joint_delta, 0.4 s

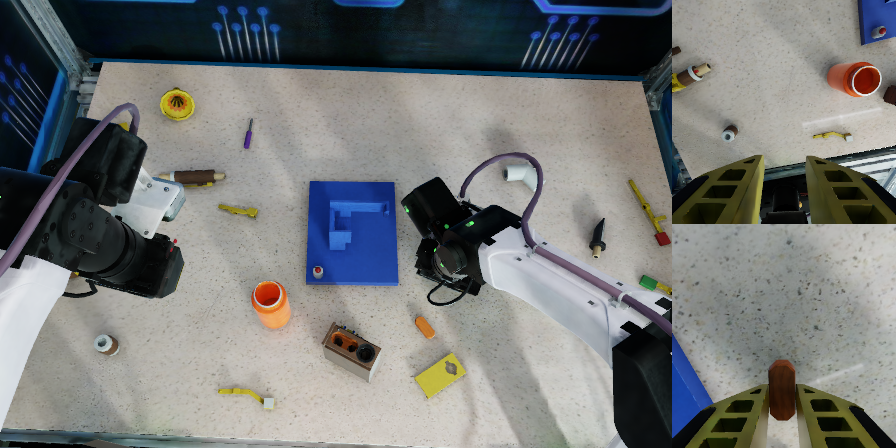R joints 33 106 71 -44 12 54, 330 -133 43, 25 -8 -97, -37 -93 -2, 15. L joints -10 79 87 -88 2 2, 240 258 236, 16 -4 -99, -21 -98 1, 26. Camera 34 34 826, 43 1 -90, 4 -100 1

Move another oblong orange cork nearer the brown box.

R501529468548499500485 L500500500500500500499
